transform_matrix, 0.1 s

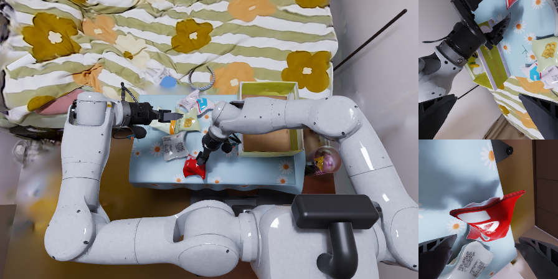R 250 238 112, -36 38 -85, -81 32 49, 78. L 357 326 296, 20 -79 -58, 37 61 -70, 78. Camera 80 203 1061, 24 0 -97, 1 -100 0
right matrix: -0.455 -0.813 -0.364 0.250 -0.870 0.318 0.378 0.238 -0.192 0.488 -0.851 0.112; gripper: 0.078
left matrix: -0.907 0.372 0.199 0.357 0.077 0.610 -0.789 0.326 -0.415 -0.700 -0.582 0.296; gripper: 0.078

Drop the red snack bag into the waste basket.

right matrix: -0.453 -0.814 -0.364 0.249 -0.871 0.316 0.377 0.239 -0.192 0.487 -0.852 0.110; gripper: 0.079
left matrix: -0.907 0.372 0.199 0.357 0.077 0.610 -0.788 0.326 -0.415 -0.700 -0.582 0.297; gripper: 0.079
